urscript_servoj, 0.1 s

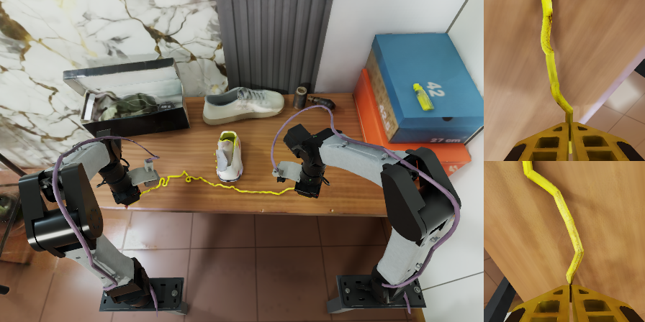R joints 31 106 69 -54 0 -39, 275 -146 36, -1 -1 -100, 94 -35 -1, 1. L joints 14 100 59 -54 0 72, 263 375 29, -7 -2 -100, -85 -52 7, 1. Camera -96 27 844, 51 2 -86, -1 -100 -3
servoj([0.5383, 1.8472, 1.2021, -0.9401, 0.0004, -0.6722]) # right
rq_move(252) # right
servoj([0.2443, 1.7401, 1.0353, -0.9436, 0.0048, 1.2637]) # left
rq_move(252) # left

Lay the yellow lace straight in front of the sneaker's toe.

servoj([0.4858, 1.8242, 1.1548, -0.9155, 0.0050, -1.0647]) # right
rq_move(255) # right
servoj([0.2779, 1.7385, 1.0541, -0.9116, -0.0074, 1.7774]) # left
rq_move(255) # left
